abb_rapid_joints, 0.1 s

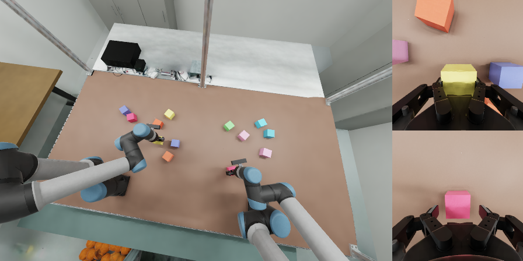R joints -164 -103 148 -135 -90 -3, 232 -322 80, 0 0 -100, 33 -95 0, 85. L joints -231 -83 129 -136 -90 -52, 373 287 86, 0 0 -100, 2 -100 0, 54. Camera 250 -34 959, 27 4 -96, 15 -99 0
T_ROB_R: MoveAbsJ [-163.8,-102.8,148.1,-135.1,-90.0,-2.7], vmax, fine, tool0;
T_ROB_R: g_MoveTo 84.6;
T_ROB_L: MoveAbsJ [-230.6,-83.1,128.8,-135.6,-90.1,-51.8], vmax, fine, tool0;
T_ROB_L: g_MoveTo 53.5;

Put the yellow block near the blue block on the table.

T_ROB_R: MoveAbsJ [-163.7,-100.4,149.4,-138.7,-90.0,-2.7], vmax, fine, tool0;
T_ROB_R: g_MoveTo 84.9;
T_ROB_L: MoveAbsJ [-230.6,-81.0,129.6,-138.3,-90.1,-51.9], vmax, fine, tool0;
T_ROB_L: g_MoveTo 13.9;
